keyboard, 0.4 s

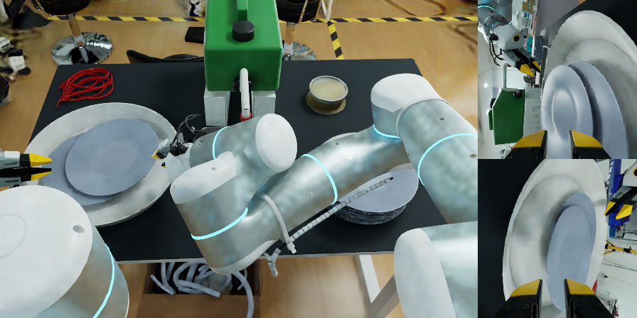R -178 750 603, -67 67 32, -66 -73 17, 24. L -447 755 588, 87 31 39, -26 95 -18, 23. Camera 845, 1 78 63, 100 -1 0

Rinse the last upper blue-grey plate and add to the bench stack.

R> a5 f2 w1 l1 x1 L> a6 w1
